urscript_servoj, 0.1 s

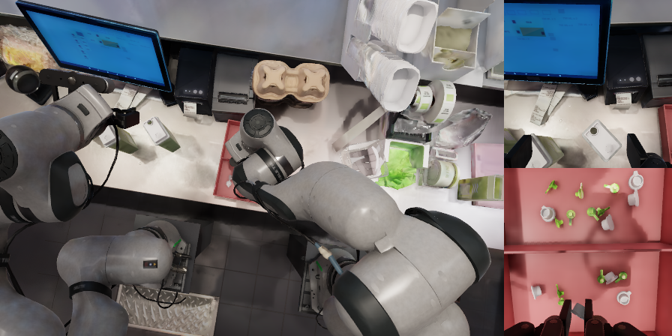R joints 33 11 9 -140 -6 152 -130, 363 28 87, 2 1 -100, 6 100 1, 16. L joints 8 -63 3 -162 -1 126 11, 348 366 395, 46 2 -89, 0 -100 -3, 89. Camera 183 15 1104, 11 2 -99, 16 -99 0
servoj([0.5717, 0.2005, 0.1639, -2.4402, -0.1044, 2.6561, -2.2664]) # right
rq_move(208) # right
servoj([0.1453, -1.0979, 0.0552, -2.8293, -0.0148, 2.2064, 0.1926]) # left
rq_move(1) # left

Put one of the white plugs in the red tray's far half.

servoj([0.5541, 0.3367, 0.1557, -2.3298, -0.1147, 2.6612, -2.3118]) # right
rq_move(255) # right
